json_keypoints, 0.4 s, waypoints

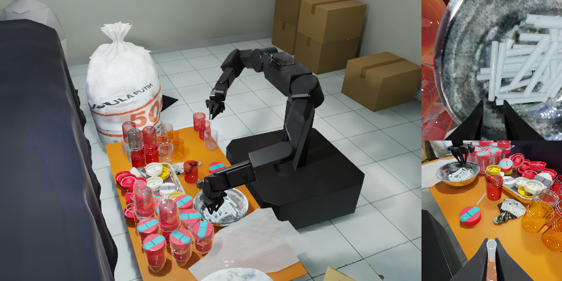R 305 -187 199, 54 72 -44, 79 -61 -1, 8. L 492 341 70, 1 0 -100, -94 -34 -1, 24. Camera 920 1478 1268, -28 -77 -56, -94 35 0
{"right": {"points": [239.5, -273.1, 251.7, 293.6, -178.6, 199.3, 316.1, -196.0, 199.0]}, "left": {"points": [490.6, 341.7, 189.8, 471.3, 333.7, 69.6, 512.6, 348.6, 70.0]}}

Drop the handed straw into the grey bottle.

{"right": {"points": [236.0, -276.8, 250.1, 290.6, -184.1, 195.2, 312.4, -201.1, 195.0]}, "left": {"points": [490.7, 342.2, 186.1, 470.8, 334.2, 65.9, 512.8, 349.4, 66.3]}}
